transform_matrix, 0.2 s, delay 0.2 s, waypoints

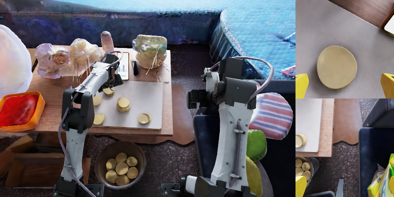R 272 -276 326, 45 -2 -89, -1 -100 2, 94. L 542 144 74, 36 13 -92, 42 -91 4, 84. Camera -85 -40 880, 56 -3 -83, -1 -100 3
right matrix: 0.891 -0.007 0.454 0.272 0.001 -1.000 -0.018 -0.276 0.454 0.016 -0.891 0.326; gripper: 0.094
left matrix: 0.832 0.417 0.365 0.542 0.397 -0.908 0.132 0.144 0.386 0.035 -0.922 0.074; gripper: 0.084

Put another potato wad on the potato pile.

right matrix: 0.890 -0.007 0.455 0.272 0.001 -1.000 -0.018 -0.276 0.455 0.016 -0.890 0.326
left matrix: 0.856 0.421 0.301 0.537 0.394 -0.907 0.149 0.150 0.336 -0.009 -0.942 0.035
